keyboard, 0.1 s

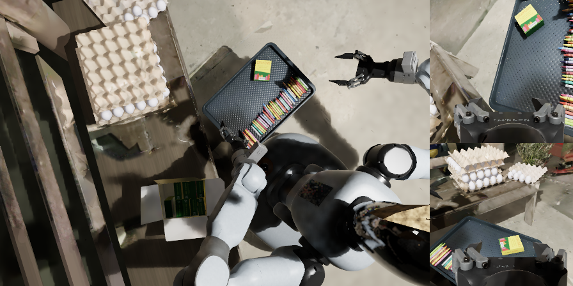R 415 997 310, -80 57 20, 25 2 97, 85. L 64 1136 125, -16 75 64, 77 50 -39, 86. Camera 1242, 0 100 5, 100 0 0

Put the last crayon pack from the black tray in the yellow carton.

L> d13 f11 w16 i3 q2 l4
